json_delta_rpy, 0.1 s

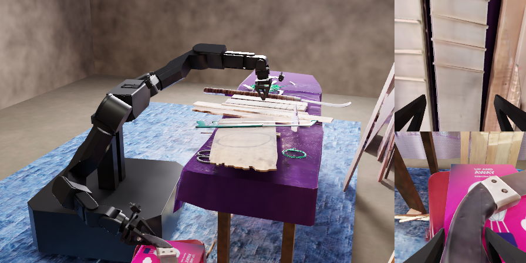R 331 -499 -235, 92 -7 -38, -7 -100 1, 45. L 684 387 66, 14 -2 -99, -12 -99 0, 79. Base. Camera 740 -1790 661, -17 92 -34, 98 18 0

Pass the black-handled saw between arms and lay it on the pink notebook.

{"right": {"position": {"x": -0.7, "y": -0.1, "z": -0.6}, "rotation": {"roll": 0.1, "pitch": 0.1, "yaw": -0.2}, "grip": 0.01}}
